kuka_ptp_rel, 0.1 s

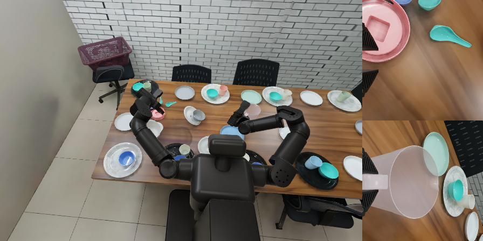R joints -116 -38 138 -124 -134 -48 -87, 528 -261 191, 61 -50 -62, -64 -77 -1, 21. L joints 64 136 36 -61 86 36 -38, 606 392 91, 28 -20 -94, -59 -81 0, 27. Camera -294 161 1187, 60 4 -80, 7 -100 0

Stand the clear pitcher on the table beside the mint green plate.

R: PTP_REL {A1 0.03, A2 0.47, A3 0.57, A4 0.02, A5 -0.25, A6 -0.70, A7 0.46}
R: GRIP(0.0)
L: PTP_REL {A1 -0.32, A2 -0.22, A3 -0.04, A4 -0.21, A5 -0.07, A6 0.08, A7 -0.03}
L: GRIP(26.7)
